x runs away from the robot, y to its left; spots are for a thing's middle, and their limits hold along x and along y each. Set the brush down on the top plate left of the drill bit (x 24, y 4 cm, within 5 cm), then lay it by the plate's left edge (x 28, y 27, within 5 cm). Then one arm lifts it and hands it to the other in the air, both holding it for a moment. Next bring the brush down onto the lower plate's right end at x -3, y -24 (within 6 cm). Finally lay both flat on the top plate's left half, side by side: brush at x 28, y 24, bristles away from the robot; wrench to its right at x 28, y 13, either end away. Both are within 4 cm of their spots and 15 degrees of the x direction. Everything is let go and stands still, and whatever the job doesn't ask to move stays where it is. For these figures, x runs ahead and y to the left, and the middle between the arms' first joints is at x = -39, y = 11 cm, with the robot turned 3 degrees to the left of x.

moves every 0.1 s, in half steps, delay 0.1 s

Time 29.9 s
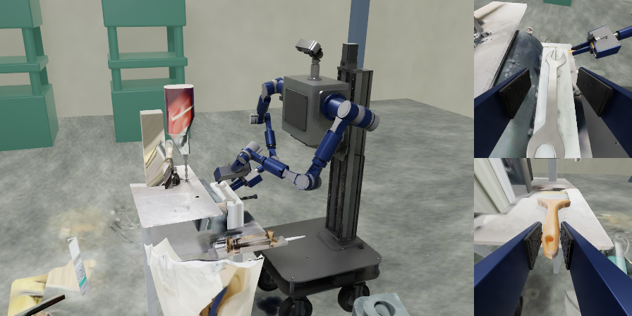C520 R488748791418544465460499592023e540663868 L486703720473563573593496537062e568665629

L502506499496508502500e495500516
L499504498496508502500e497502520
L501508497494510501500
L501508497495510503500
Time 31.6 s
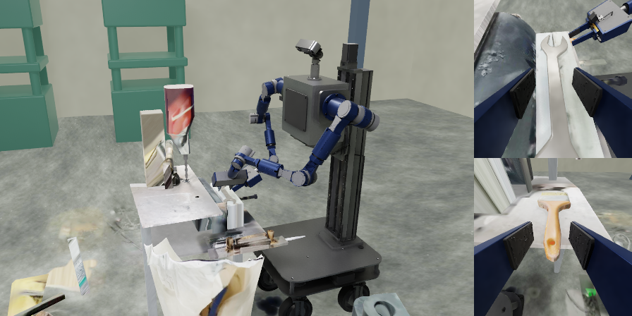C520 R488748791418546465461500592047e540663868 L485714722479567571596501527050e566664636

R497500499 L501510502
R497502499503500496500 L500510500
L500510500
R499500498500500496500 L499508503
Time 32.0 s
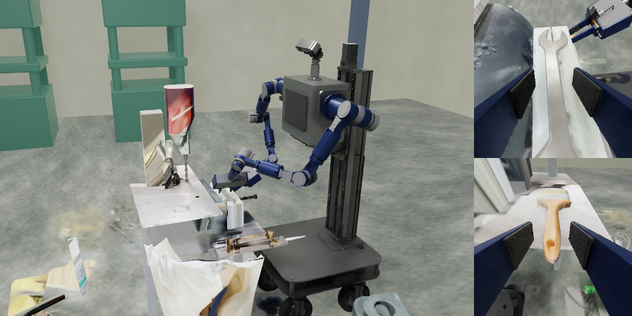C520 R488748791420549466461500592047e539662869 L485717722480567571596501527050e566665637

L498504501
L500502500
hold
hold
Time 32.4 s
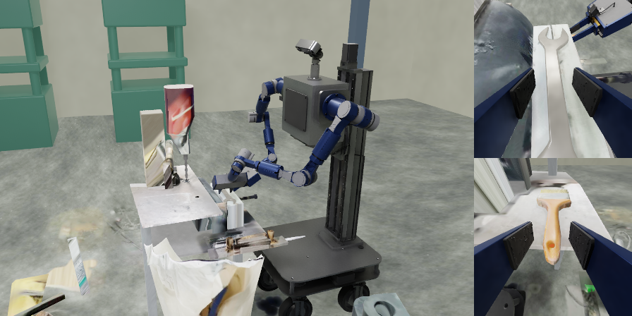C520 R487748791420550466461500592047e538661869 L485718722480567571596501527050e566665637

hold
R500500500502500499460 L500500500500500500460
R500500500502500499460 L500500500500500500460
R500500500500500500476 L500500500500500500475
R500500500500500500477 L500500500500498500481
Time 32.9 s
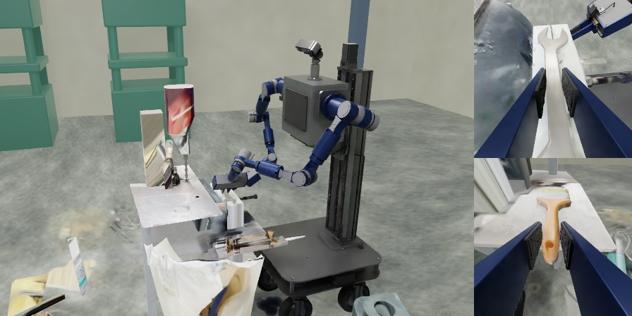C520 R487748791421550466461500592023e538661869 L485718722480567571596501527020e566665637

R500500500500500500478 L500500500500500500481
R500500500500500500478 L500500500500500500481
R501472502 L502470495
R504442500 L503442489
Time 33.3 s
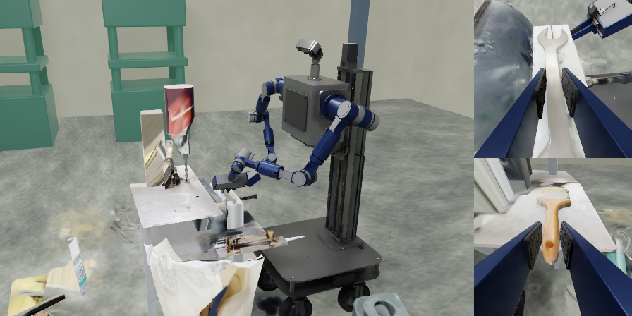C520 R487746791421550466461500592023e538661870 L486717722480567571596500527020e566665637

R504450503 L503450492
R502466504 L499464494
R501484502 L501482497
L500496500
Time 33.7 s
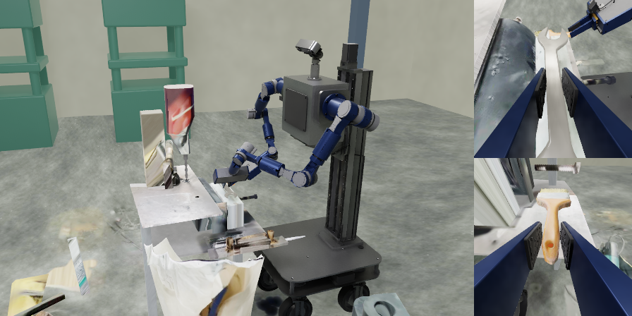C520 R488737791420550466461500592023e536657873 L486709720480568571596500527020e566665634

hold
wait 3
R502470499499500503490 L494484480500484500490
R503440501497502506490 L488468459500468500490
R504432498497500506490 L482472453501464502490
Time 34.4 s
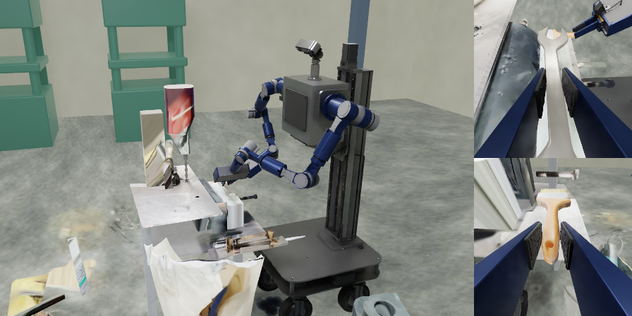C520 R488733791420549466461500592023e536655874 L485705718474567569593500536020e568666633

R504432495498498505490 L478478453500464500490
R503434489498498505490 L472480456500464500490
R503436480498498505490 L467482459498464501490
R504440469498496505490 L463488461498464501490
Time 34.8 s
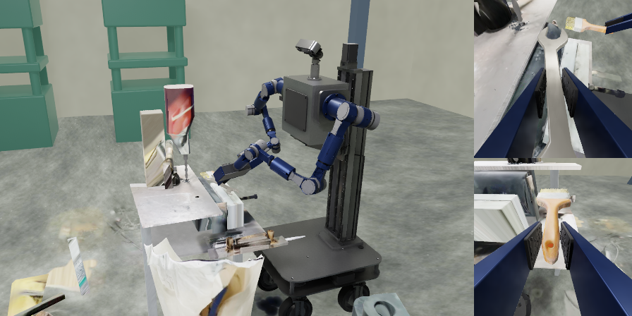C520 R489718789418545464460500592023e535651877 L480701707455567559580500561020e575671632

R503446462497492504490 L460486462501464502490e515516537
R503454453498490501490 L455490462500462500490
R502460444500490500490 L452492464500462500490
R501468438500488500490 L450494465498464501490
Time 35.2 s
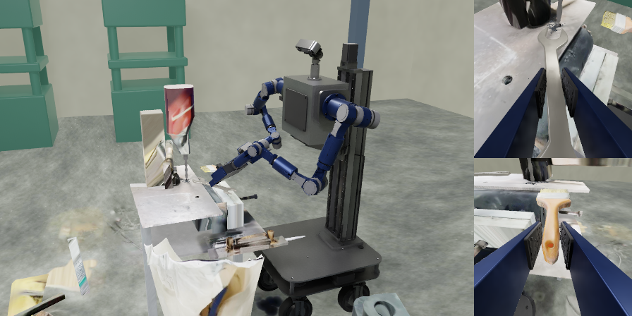C520 R490707780419543459454499589023e533651876 L471698699440567544559500581020e578674639

R500476436499488498490 L448498466498464501490
R500482432501488497490 L445498468501464502490
R500486432503488496490 L441498465501464502490
R500488432501488497490 L440498468500464500490
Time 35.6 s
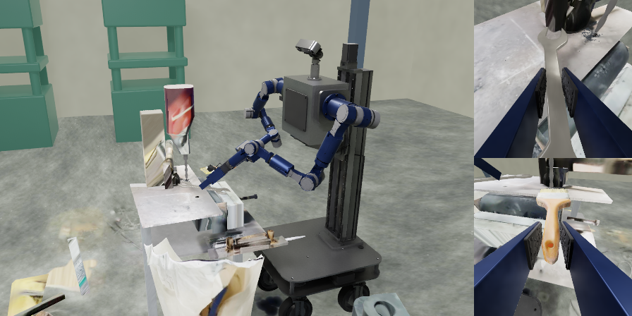C520 R490703766424545452446498584023e532657871 L459699691430567525534500594020e575672649

R501490429501486497490 L440498468498464501490
R499490430500486496490 L440498468498464501490
R499488430500486496490 L440496468501464502490
R499490430501486497490 L442500467499464503490
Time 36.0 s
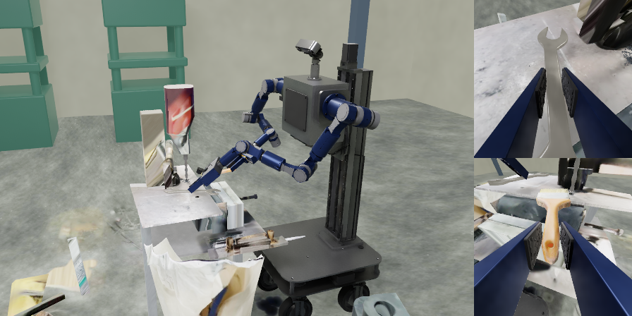C520 R490701751431547445438499578023e529662863 L446699683427568504506500600020e569666659

R500490436501490497490 L448504471498470501490
R501492459499494498490 L466500482498482501490
R501496468499494498490 L473506487498488501490
R500496466502492499490 L476516488500488500490
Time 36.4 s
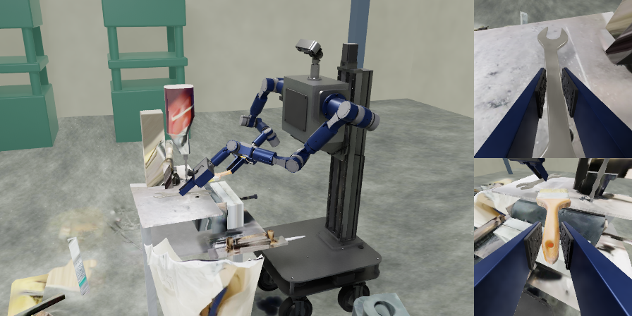C520 R490699740436549441432500573023e525666855 L437701678427567490486500599020e562658664

R499494469502494499490 L479514486500490500490
R500494475499496498490 L481508490498494501490
R501496481499496498490 L485506492498494501490
R499498489 L491500496
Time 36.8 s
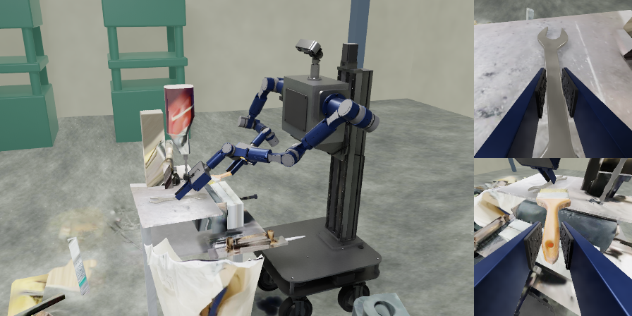C520 R490698734439550438429500570023e523668851 L433705675428568484479501598020e557652664

R499498489 L495500498
R501498488500498500490 L495506498
R499498489 L496506497
R500498491502498499490 L496504497
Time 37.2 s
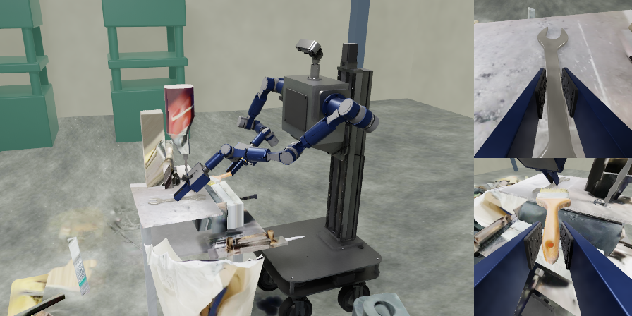C520 R490698732440550438428501569023e522668849 L432706675428567484478501598020e556650664

R502498490 L496506497
R499498489500498500490 L497506499
R499500494
hold
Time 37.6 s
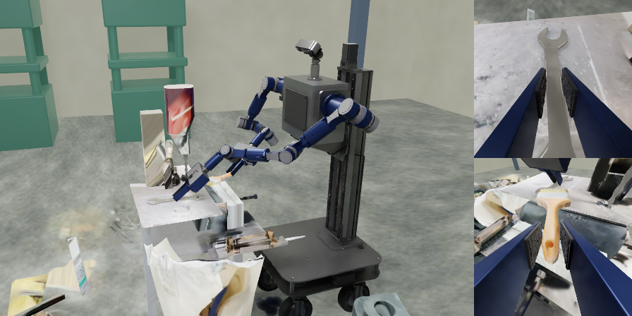C520 R490698730441551437427500568023e521668847 L431706675427567484478500598020e555649664

hold
hold
L500500500500500500527
L500500500500500500527
L499500498500500500514
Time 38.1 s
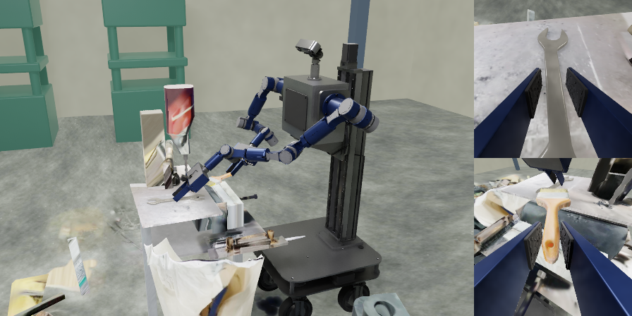C520 R491698730441551437427500568023e521668847 L431706675427567484479500598039e555649664

hold
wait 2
R493498488500502500490 L506472495
R486498473500504500490 L511442490
R478496455500508500490 L518444479
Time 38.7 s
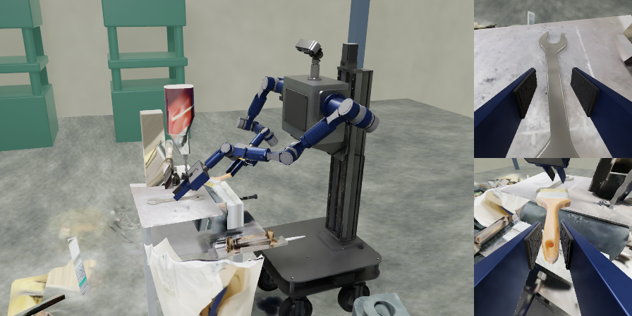C520 R490698728441551437427500569023e521669844 L431701675427566484479500598046e556651664

R472496442500510500490 L520444469
R470494439498510501490 L528460458502502499500
R470494439498510501490 L531470452500504500500
R471496436500510500490 L533478447500504500500
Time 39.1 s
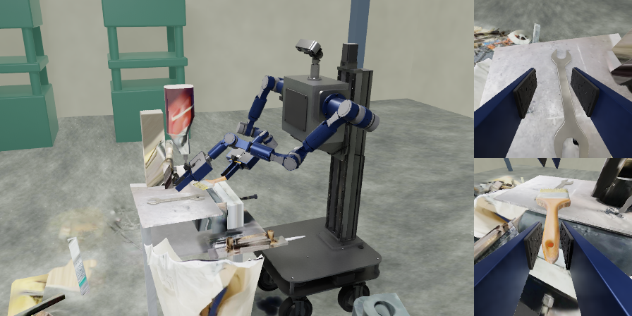C520 R484697716436550442433500574023e521674829 L436689667426566485480500598046e560656661

R471496436500510500490 L534484444502504499500
R469494437499512498490 L534484444502504499500
R470494439499512498490 L535484443500504500500
R472494438500510500490 L535486443500504500500
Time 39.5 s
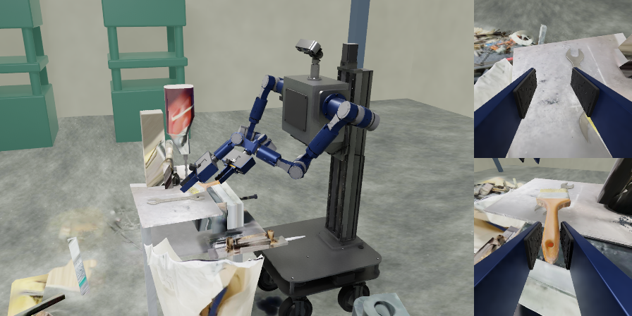C520 R477697703432551447439500579023e522675812 L443685655426566488484500599046e565663655

R470494439500510500490 L535486443500504500500
R470494439498510501490e523492423 L534484444500504500500
R471494436498510501490e524488422 L534484444500504500500
R472494438500510500490 L534482444500504500500
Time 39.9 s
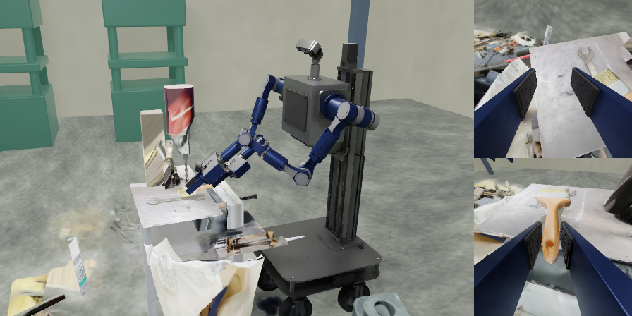C520 R470696690427550453446500584023e525673795 L451681643426566490487500599046e569667647

R472494438500510500490 L533482442500504500500
R470494439500510500490 L534484444500504500500
R469494437500510500490 L535484443500504500500
R471498436500510500490 L534482444500504500500
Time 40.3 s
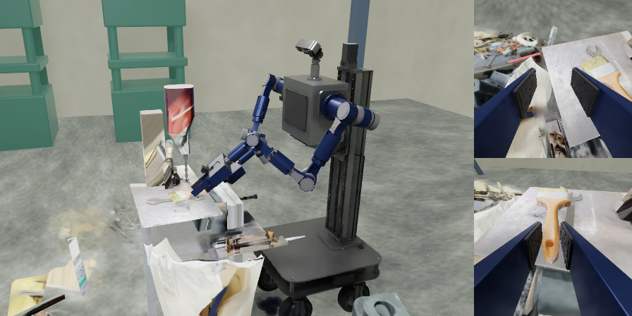C520 R463696677424551459453499588023e527667779 L458677631425566493490500600046e573670639

R474502442500510500490 L531484447500504500500
R486500465 L519490467
R491508473 L506498490
R486518473500502500490
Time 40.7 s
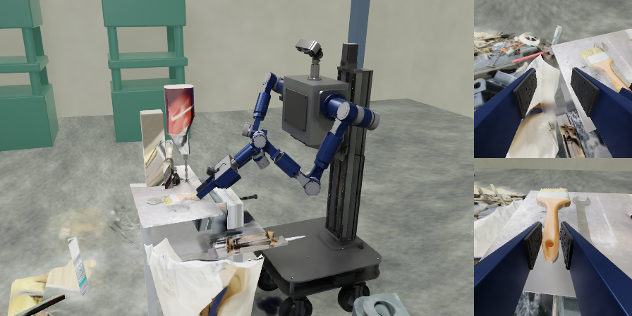C520 R458697667422551464458500591023e529657765 L464675621425566494492500600046e575671632

R487516475500504500490
R491512478
R495506487
R498506492
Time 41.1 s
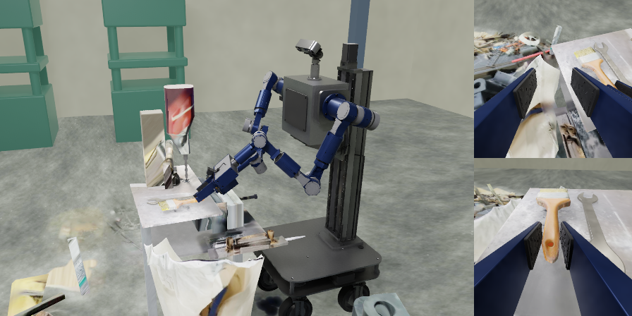C520 R455700662421551465460500591023e529650758 L464676621425566494492500600046e575671632

R496512493
R497510495
R498508496
R497508495
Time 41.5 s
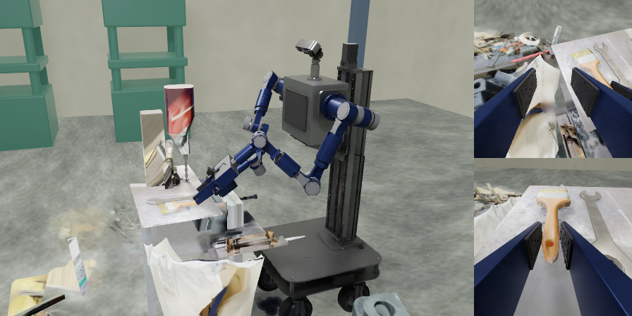C520 R455703661421551465460500591023e530647756 L464676621425566494492500600046e575671632

R497506495
R498508496
R500508496
R500502496e506480486
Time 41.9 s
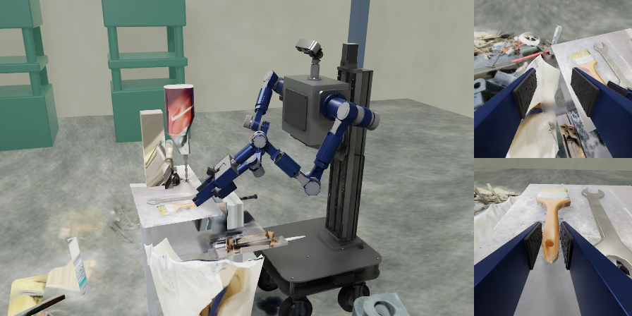C520 R454704660421551465460500592023e530643754 L464676621425566494492501600046e575671632

hold
hold
hold
hold
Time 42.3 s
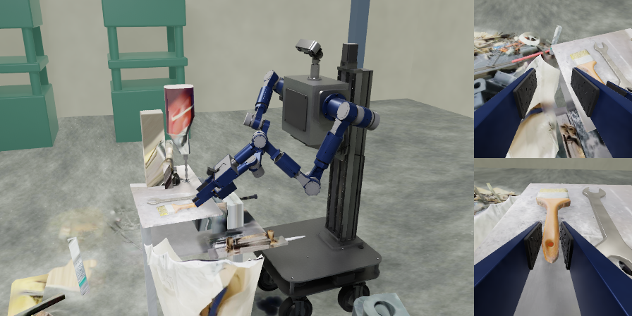C520 R454705660421551465460500592023e530641752 L464676621425566494492501600046e575671632

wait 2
R500498500500502500522
R500500500500502500522
R502498499500500500510
Re498508505
hold
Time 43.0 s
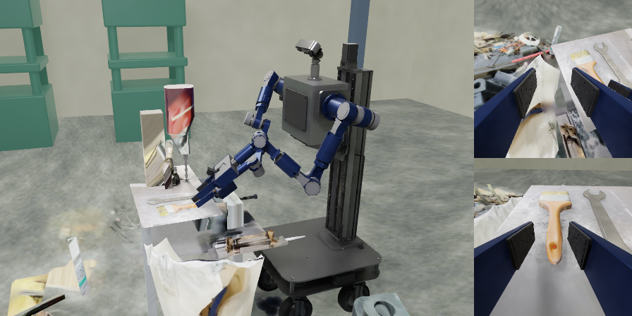C520 R455703659421550465460500592044e531641752 L464676621425566494492501600046e575671632

hold
R508472507
R516444514
R516450518
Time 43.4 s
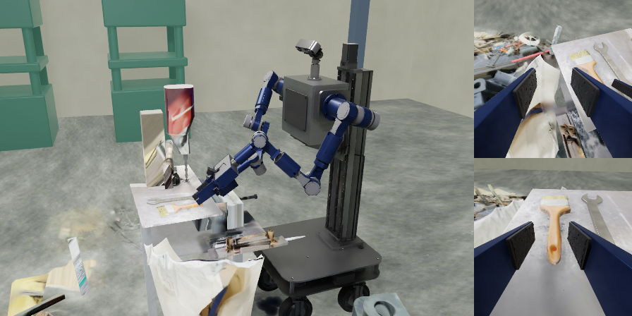C520 R456699660421550465460500591044e530645755 L464676621425566494492501600046e575671632

R512456519
R506474511
R498496505
R497500504
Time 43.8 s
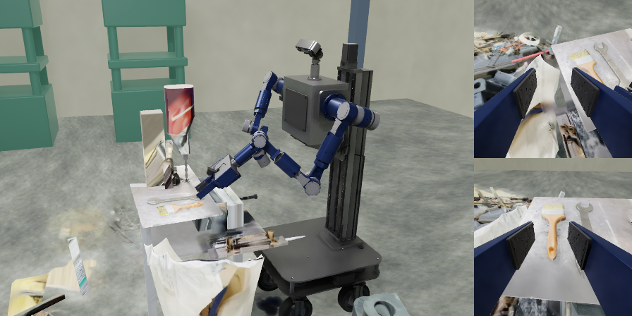C520 R458691662421550465460500592044e529651759 L464676621425566494492501600046e575671632

R497498504
R497500504
hold
hold
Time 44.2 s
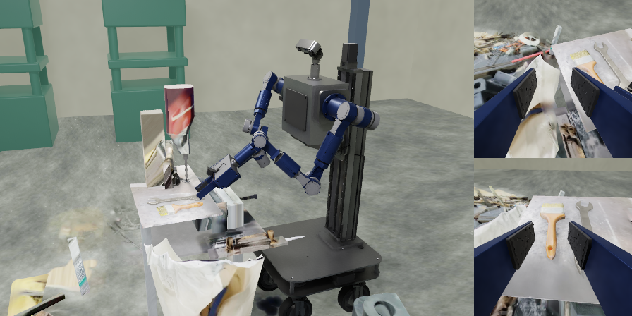C520 R458692662421551465460500592044e529651760 L464676621425566494492501600046e575671632

hold
hold
hold
hold
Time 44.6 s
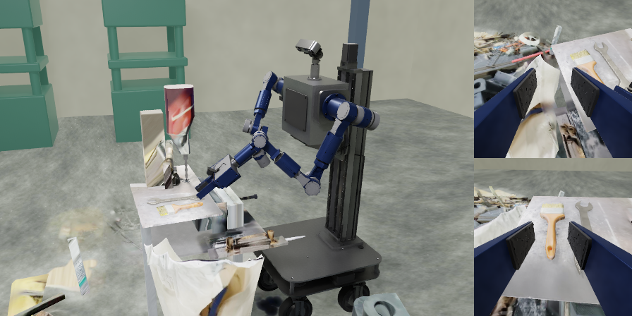C520 R458692662421551465460500592044e529651760 L464676621425566494492501600046e575671632

hold
hold
hold
hold
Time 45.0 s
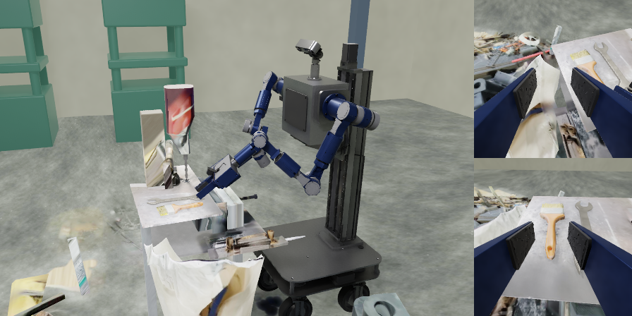C520 R458692663421551465460500592044e529651760 L464676621425566494492501600046e575671632

hold
hold
hold
hold
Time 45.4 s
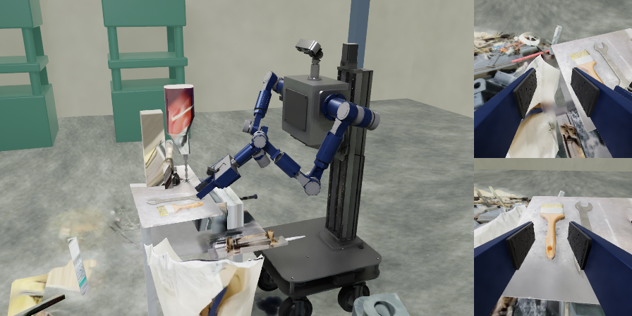C520 R458692663421551465460500592044e529651760 L464676621425566494492501600046e575671632

done
